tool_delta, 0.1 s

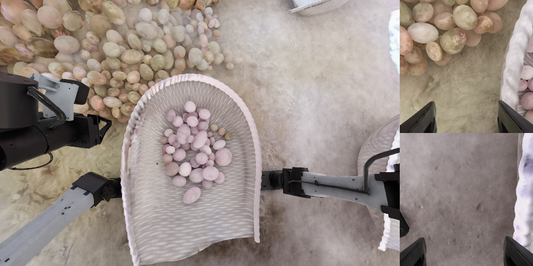R 562 412 -39, -2 98 19, 94 8 -32, 65. L -259 346 119, 6 85 52, 99 1 -12, 50. Camera 573, 2 97 25, 100 -3 0

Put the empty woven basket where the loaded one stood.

R512543490497532488500 L500500500500500500500
